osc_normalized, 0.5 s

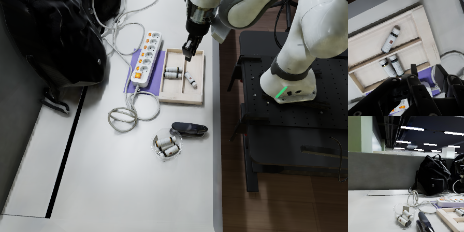R 370 10 231, 12 7 -99, 40 91 11, 30. Camera 383 585 875, 4 -45 -89, -100 -7 -1

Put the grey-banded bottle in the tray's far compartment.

[-0.047, -0.126, -0.390, 0.055, 0.021, -0.350, 0.32]
